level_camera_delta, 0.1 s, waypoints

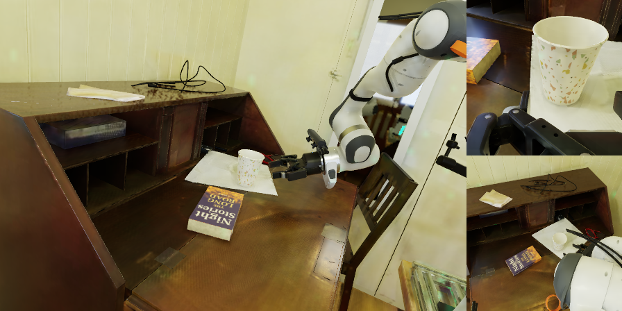R 193 356 916, -94 34 -2, -2 0 100, 87. Camera 410, 6 34 94, 98 -19 0

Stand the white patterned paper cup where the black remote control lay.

R460517501500501500501
